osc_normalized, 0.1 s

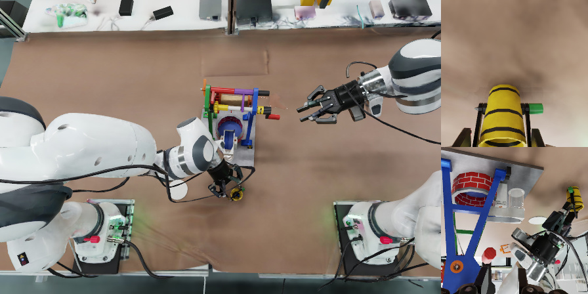R 327 -229 275, -16 84 -51, -98 -18 1, 29. L 103 -4 66, -50 -42 -76, 65 -76 -1, 56. Camera -10 28 930, 33 2 -94, 0 -100 -3

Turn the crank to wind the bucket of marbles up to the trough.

[0.018, 0.013, -0.002, 0.004, 0.091, -0.068, 0.30, 0.000, 0.000, 0.000, 0.000, 0.000, 0.000, 0.63]
